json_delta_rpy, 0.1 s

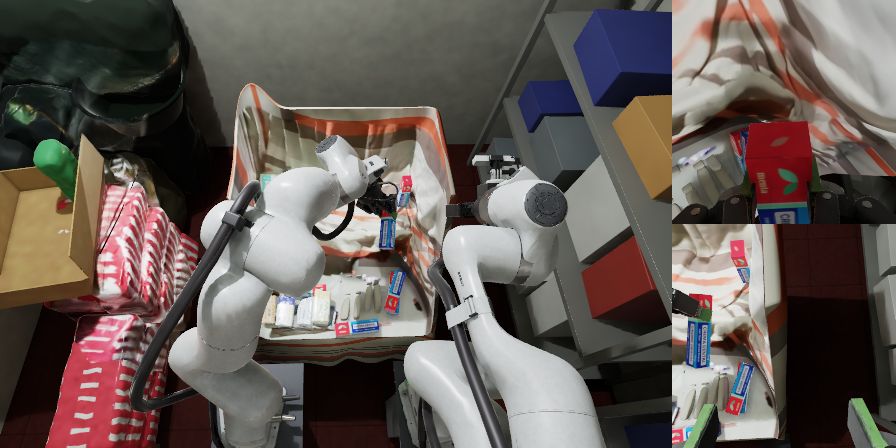R 349 -313 407, 48 -2 -87, -1 -100 2, 91. L 488 -158 146, -17 -55 -82, -27 -77 58, 35. Camera -135 39 1240, 48 -3 -88, -3 -100 1

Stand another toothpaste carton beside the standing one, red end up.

{"left": {"position": {"x": 11.0, "y": -0.2, "z": 1.7}, "rotation": {"roll": -4.2, "pitch": -5.0, "yaw": -3.4}, "grip": 0.00}}
